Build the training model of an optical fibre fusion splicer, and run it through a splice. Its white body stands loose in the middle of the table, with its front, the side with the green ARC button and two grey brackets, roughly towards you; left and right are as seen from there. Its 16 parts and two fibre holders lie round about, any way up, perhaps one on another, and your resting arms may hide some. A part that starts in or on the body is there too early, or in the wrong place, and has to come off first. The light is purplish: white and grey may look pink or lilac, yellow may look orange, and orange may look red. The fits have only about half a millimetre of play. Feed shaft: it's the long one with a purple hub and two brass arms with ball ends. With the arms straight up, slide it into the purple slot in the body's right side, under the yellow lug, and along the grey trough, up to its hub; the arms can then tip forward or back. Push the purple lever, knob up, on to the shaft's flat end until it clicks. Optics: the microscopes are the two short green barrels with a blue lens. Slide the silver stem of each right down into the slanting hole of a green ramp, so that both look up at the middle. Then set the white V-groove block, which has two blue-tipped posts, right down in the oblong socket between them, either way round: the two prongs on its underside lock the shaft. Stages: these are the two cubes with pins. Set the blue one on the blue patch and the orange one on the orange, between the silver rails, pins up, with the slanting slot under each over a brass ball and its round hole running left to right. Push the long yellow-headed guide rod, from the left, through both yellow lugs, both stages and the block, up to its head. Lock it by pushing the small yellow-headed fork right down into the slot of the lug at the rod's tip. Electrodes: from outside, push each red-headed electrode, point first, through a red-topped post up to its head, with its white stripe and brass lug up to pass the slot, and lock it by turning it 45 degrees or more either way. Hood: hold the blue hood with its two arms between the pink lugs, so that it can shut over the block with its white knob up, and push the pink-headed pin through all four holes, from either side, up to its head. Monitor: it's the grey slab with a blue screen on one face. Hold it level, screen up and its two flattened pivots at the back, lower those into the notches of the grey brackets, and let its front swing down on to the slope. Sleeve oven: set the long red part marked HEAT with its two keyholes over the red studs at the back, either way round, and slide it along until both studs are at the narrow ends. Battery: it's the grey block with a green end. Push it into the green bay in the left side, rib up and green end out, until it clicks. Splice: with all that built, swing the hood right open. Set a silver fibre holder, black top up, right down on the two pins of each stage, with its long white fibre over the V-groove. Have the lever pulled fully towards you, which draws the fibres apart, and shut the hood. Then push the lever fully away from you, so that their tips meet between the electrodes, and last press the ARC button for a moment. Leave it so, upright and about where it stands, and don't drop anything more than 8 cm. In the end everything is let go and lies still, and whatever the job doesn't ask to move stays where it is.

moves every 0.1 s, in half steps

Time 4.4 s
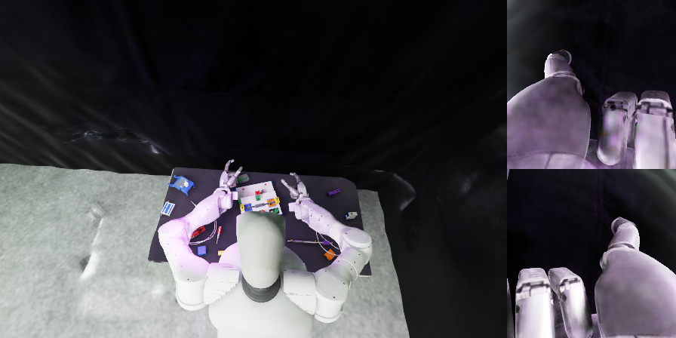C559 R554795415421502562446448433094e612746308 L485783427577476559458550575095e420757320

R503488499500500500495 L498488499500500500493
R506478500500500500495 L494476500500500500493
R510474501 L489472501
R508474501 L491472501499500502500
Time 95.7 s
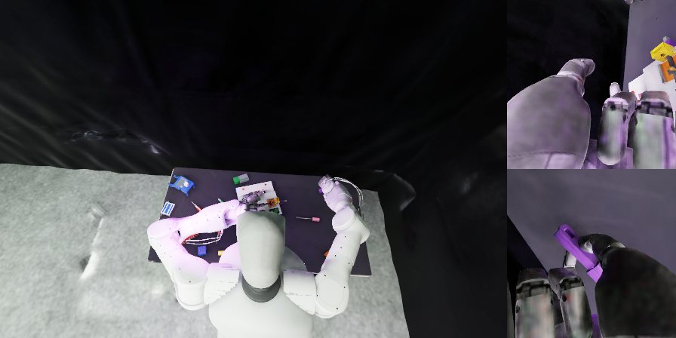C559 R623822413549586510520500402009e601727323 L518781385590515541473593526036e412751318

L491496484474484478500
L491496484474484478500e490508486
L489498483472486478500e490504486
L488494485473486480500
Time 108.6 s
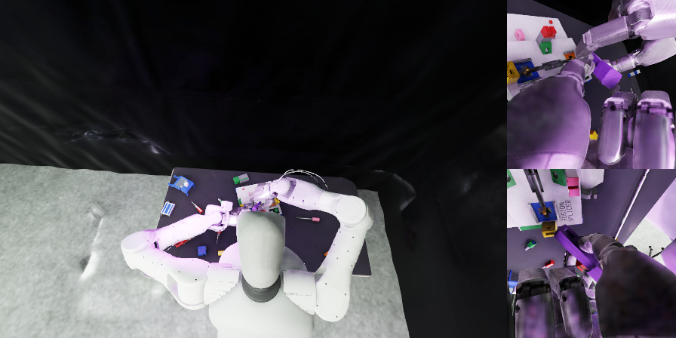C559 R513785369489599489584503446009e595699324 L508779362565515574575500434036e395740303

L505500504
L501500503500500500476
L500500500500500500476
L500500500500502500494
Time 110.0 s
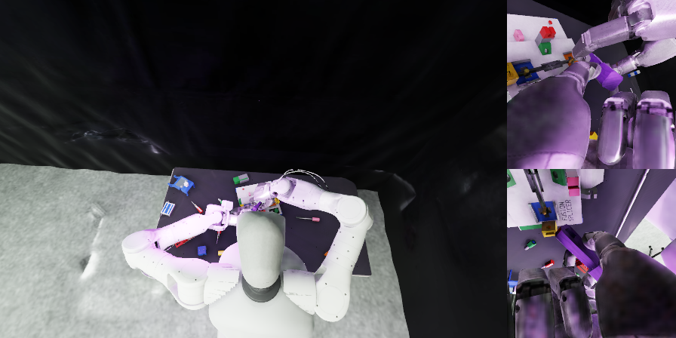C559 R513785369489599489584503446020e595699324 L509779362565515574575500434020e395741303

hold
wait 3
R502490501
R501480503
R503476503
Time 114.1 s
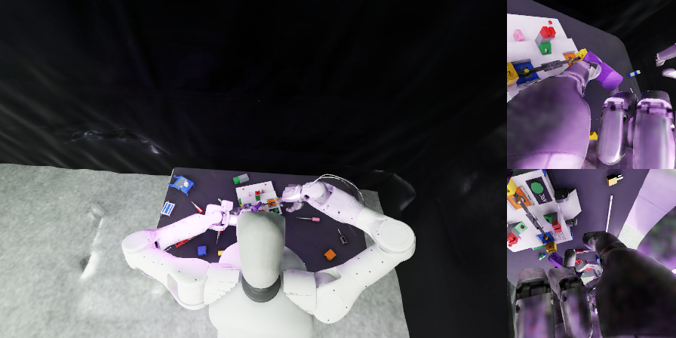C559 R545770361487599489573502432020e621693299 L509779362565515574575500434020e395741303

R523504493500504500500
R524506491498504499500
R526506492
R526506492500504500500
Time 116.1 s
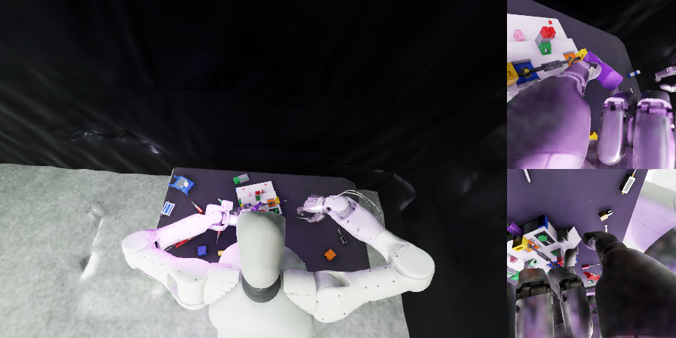C559 R571780352486598489563501422020e632702279 L509779362565515574575500434020e395741303

R522514493500504500500
R522514493
R521514494500504500500
R518512496
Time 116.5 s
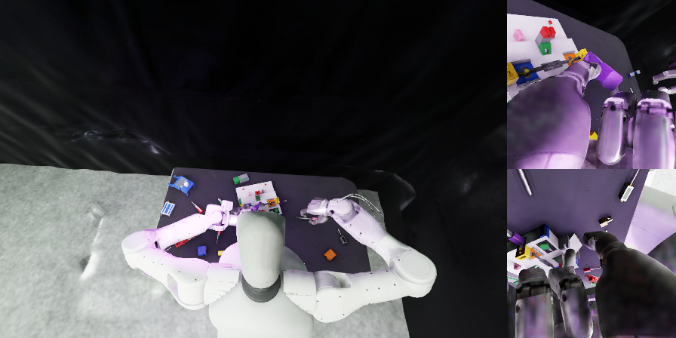C559 R576783351486598490561500421020e634704276 L509779362565515574575500434020e395741303

R518512496
R516512495500502500500
R514510496
R512510496500502500500
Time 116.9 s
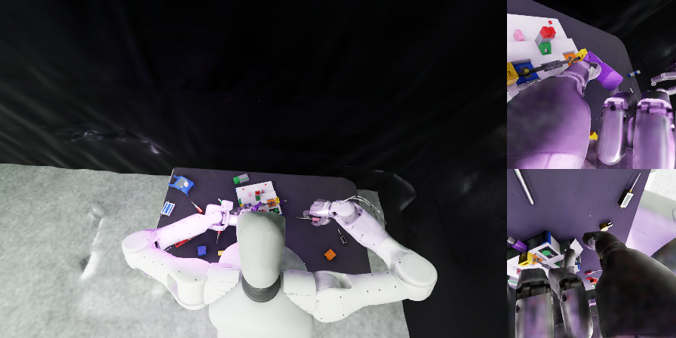C559 R579785350486598490560500420020e634706274 L509779362565515574575500434019e395741303

R510510495
R510508497500502500500
R510508497
R509506499
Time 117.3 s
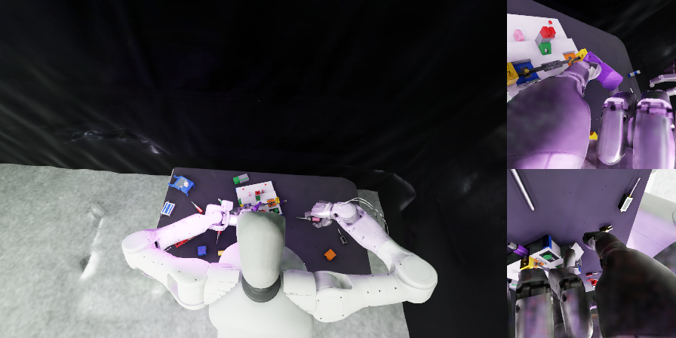C559 R581787349486598489559500419020e635707273 L509779362565515574575500434019e395741303

R507506498500502500500
R507506498
R507506498
R507506498
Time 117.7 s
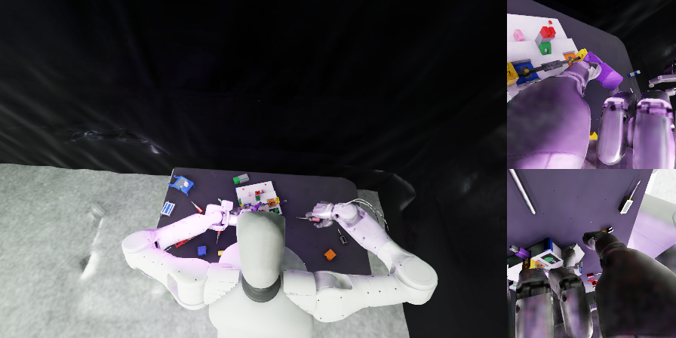C559 R582788349486598490558500418020e635708272 L509779362565515574575500434019e395741303

R505504498
R505504498
R505504498500502500500
R505506498
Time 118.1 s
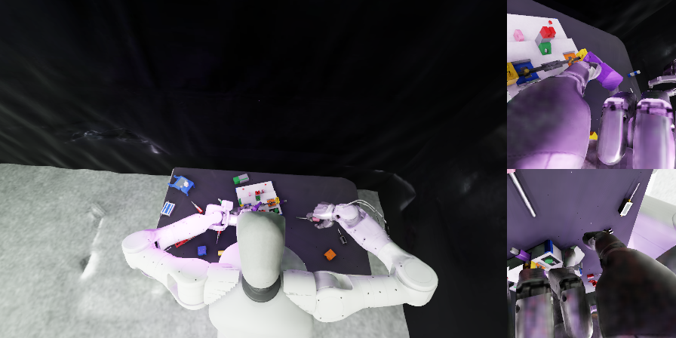C559 R584789348485598489557500418020e635709271 L509779362565515574575500434019e395741303

R506506500
R506504500
R505504498
R505506498
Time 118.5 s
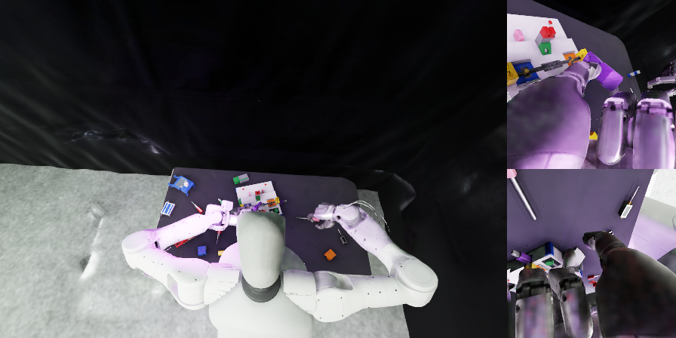C559 R585790348485598489557500418020e635709270 L509779362565515574575500434019e395741303

R504504499
hold
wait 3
Le500500500
L501500503504500501500e501500503
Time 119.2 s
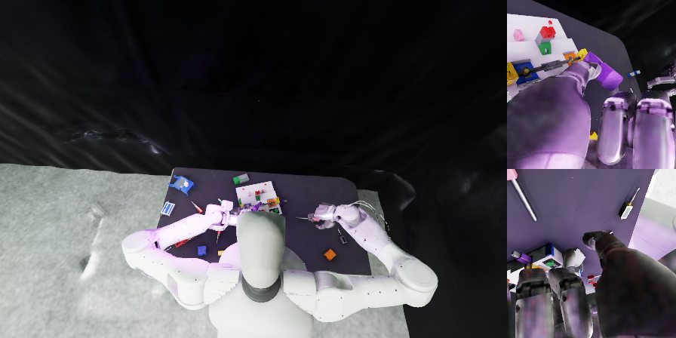C559 R585791348485598490557500418021e635710270 L509779362565515574575500434019e395741303

L502502505506502502500e503502503
L502504507509502505500e504504506
L504506508511502506500e504502506
L504508512513502506500e506504508
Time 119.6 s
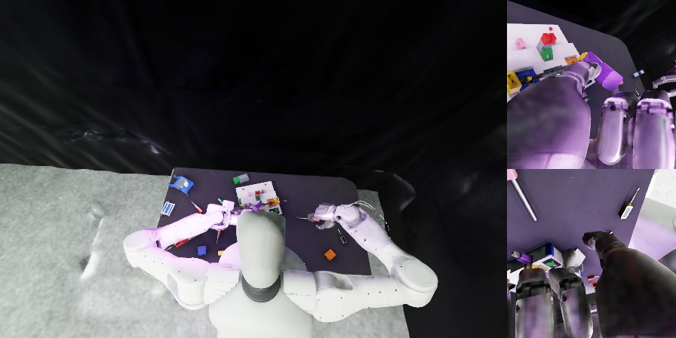C559 R585791348485598490557500418021e635710270 L509780364566512574574508433019e396741304

L506508515516502510500e507504511
L506508515520504511500e509504511
L507506517521504512500e508504513
L508508520521504512500e510504514
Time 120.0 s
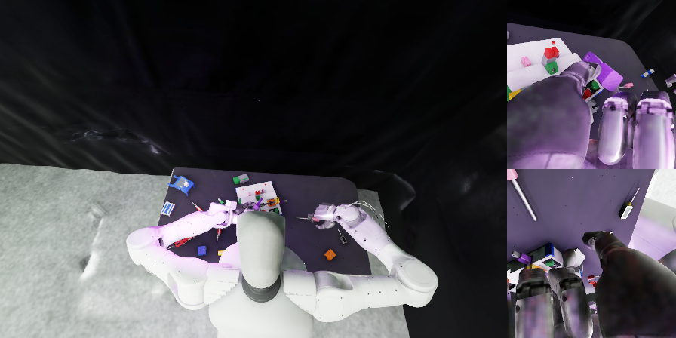C559 R585791348485598490557500418021e635710270 L510782368567507574570525433019e398742307

L509508522525504513500e511504517
L511506523527506513500e513504517
L511506525529506514500e515504518
L512504525533506515500e514504520
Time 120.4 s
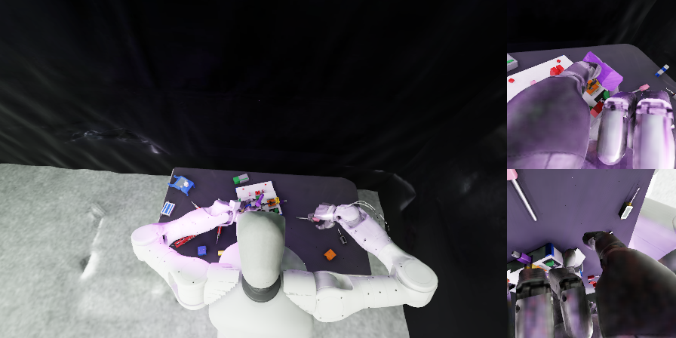C559 R585791348485598490557500418021e635710270 L512784372570499572565543437019e401743310

L514502526535506516500e516504520
L516500527537508517500e518504521
L519498530538508517500e519502524
L521496530538508517500e521502524
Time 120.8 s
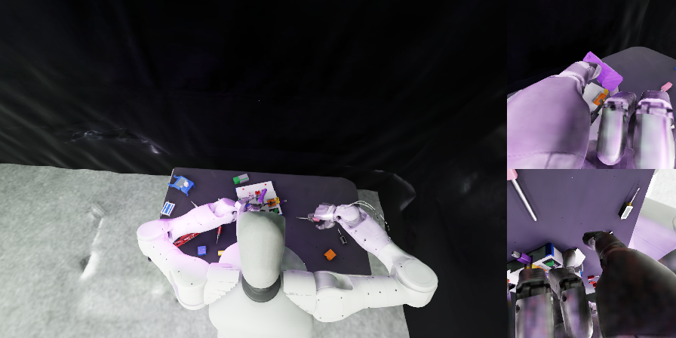C559 R585791348485598490557500418021e635710270 L516784379575488565553570452019e405744316

L522494529540510518500e521500524
L524490527544510519500e523500525
L529486527547510518500e525500525
L532484524547512518500e525498525
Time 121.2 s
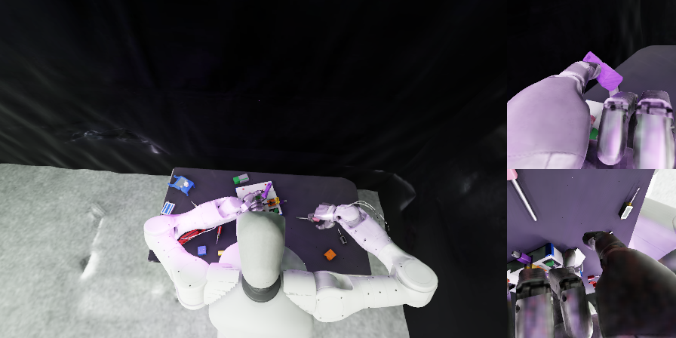C559 R585791348485598490557500418021e635710270 L521782385581480555540587472019e410744320

L533482522547514518500e525496525
L536480519549516519500e528494524
L537478515550516519500e530494525
L540478512551516517500e530492525
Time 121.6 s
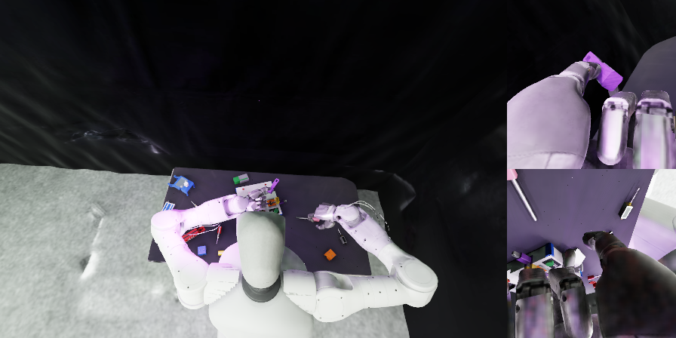C559 R585791348485598490557500418021e635710270 L529778389591476533523597508019e416742326

L544478509553518518500e531492526
L546476503553520518500e532490524
L547476499553520518500e532488524
L548478495555522519500e533488522
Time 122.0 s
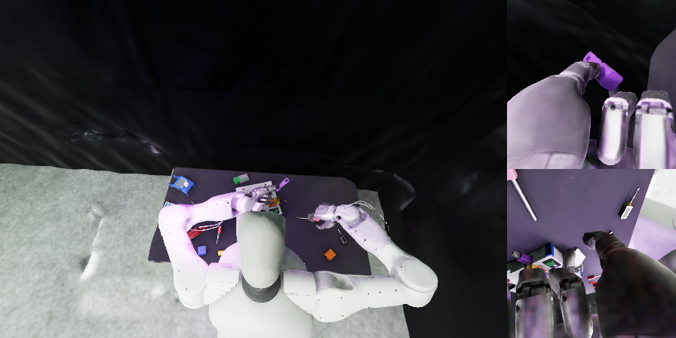C559 R585791348485598490557500418021e635710270 L539773390598481509513589545019e423740332

L548480489555524519500e533488522
L549484485555524519500e533486520
L548486483555524519500e535484520
L548490478555526519500e534482518
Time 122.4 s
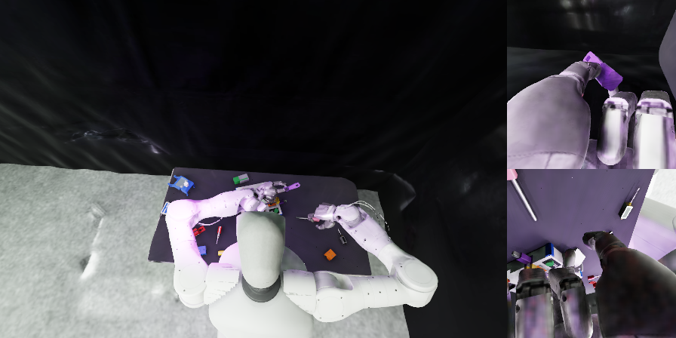C559 R585791348485598490557500418021e635710270 L550770386599497486513564576019e431737336

L546494478554528521500e534482518
L542500476554528521500e535482516
L540504476554528521500e535480514
L538508475554528522500e535480514
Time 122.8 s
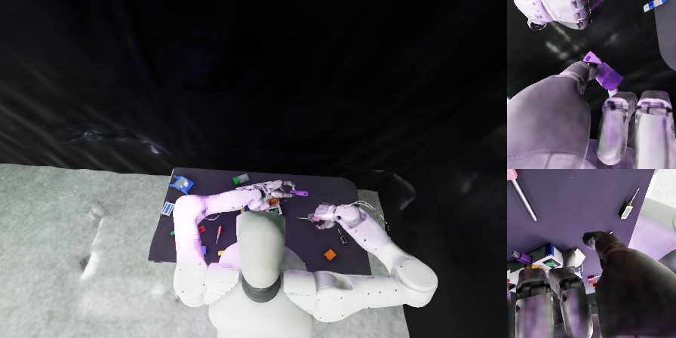C559 R585791348485598490557500418021e635710270 L559770381592523469523531592019e438733339

L533512477554528522500e534480512
L529516478551528524500e534480512
L525520481549528523500e533478509
L522522486549528523500e533478507
